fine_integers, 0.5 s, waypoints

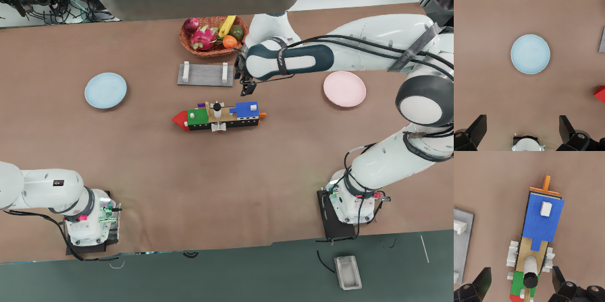R 383 -106 228, -6 24 -97, -98 -21 1, 74. L 482 482 523, -6 7 -100, 2 -100 -7, 85. Camera -203 -15 1121, 34 -2 -94, -8 -100 -1
38294,-10552,22776,-23192,18666,2926,7418,48167,48247,52307,-30662,-396,940,8520

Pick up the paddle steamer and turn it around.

35628,-2832,18512,-20611,20509,3298,7432,48167,48248,52308,-30661,-396,939,8520
